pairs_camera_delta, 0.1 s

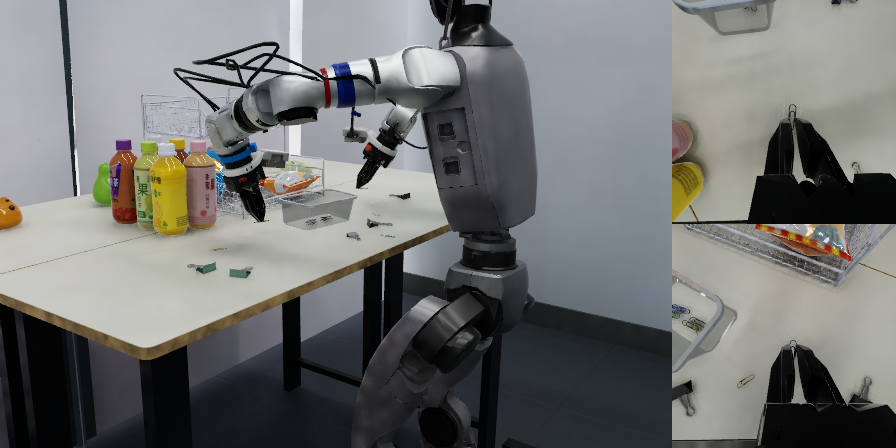R 52 -87 1536, -51 79 33, 25 -23 94, 7. L -135 -15 1249, 28 86 43, 60 19 -78, 7. Camera 351, 0 -97 -25

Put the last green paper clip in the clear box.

R: position x=-1 y=+0 z=-2 rotation rx=-0.1 ry=-0.6 rz=+0.3 grip=-7 | L: position x=+1 y=-2 z=+2 rotation rx=+0.6 ry=+0.0 rz=-0.2 grip=-7
